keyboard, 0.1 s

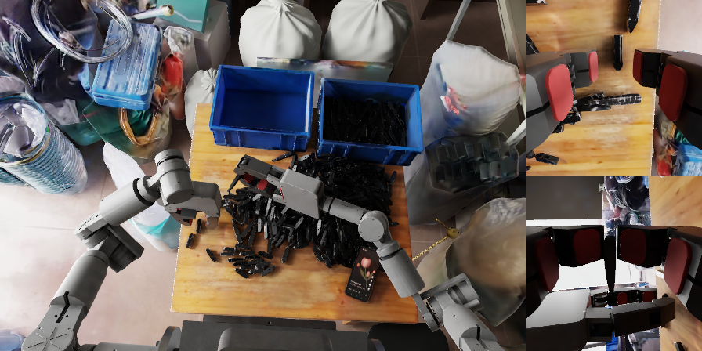R -86 1145 532, -88 18 44, 15 98 -9, 2. L -207 1266 403, 1 100 -1, -98 1 18, 60. Camera 1291, 0 91 41, 100 0 0

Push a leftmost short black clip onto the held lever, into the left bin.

R> x2 L> f3 x9
